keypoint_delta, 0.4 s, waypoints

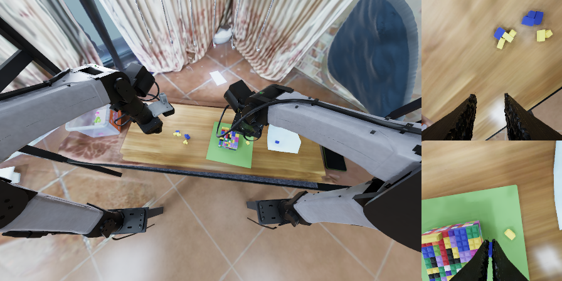R 147 469 253, 16 95 28, 93 -5 -38, 6. L -207 460 253, 8 99 7, 64 0 -77, 32. Camera 555, 1 92 40, 100 -2 0

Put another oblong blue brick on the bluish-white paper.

R644511503488499503481502510 L574535523459502468506502499
